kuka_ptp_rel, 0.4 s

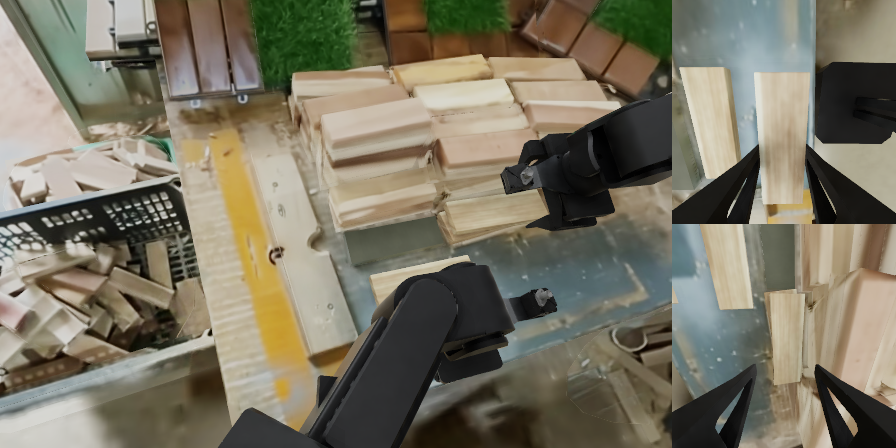R joints -65 18 53 -36 -2 71 31, 611 -202 95, 20 13 -97, 98 -2 20, 67. L joints 52 -5 -66 57 43 -42 -71, 464 -47 43, 0 -21 -98, -100 -2 1, 47. Camera 392 173 583, 41 -21 -89, -23 -97 12

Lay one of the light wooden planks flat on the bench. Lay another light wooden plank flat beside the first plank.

R: PTP_REL {A1 -0.03, A2 0.03, A3 0.19, A4 -0.03, A5 -0.23, A6 -0.06, A7 0.06}
R: GRIP(69.0)
L: PTP_REL {A1 0.10, A2 0.09, A3 -0.15, A4 -0.15, A5 0.08, A6 0.04, A7 0.10}
L: GRIP(34.6)
